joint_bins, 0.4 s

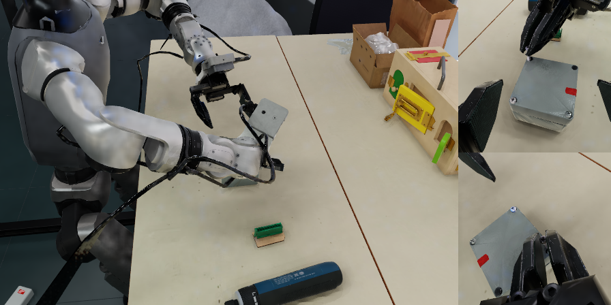R joints -74 -71 89 14 71 -6 43, 325 -110 84, 28 78 -56, 94 -34 0, 6. L joints -71 58 -78 -19 -73 10 -3, 278 -43 111, 31 -87 -39, -94 -34 2, 78. Camera 224 -698 580, 6 76 -65, 100 -8 1

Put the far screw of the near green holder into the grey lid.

120 121 126 120 131 138 131 8 128 128 128 128 128 128 128 252
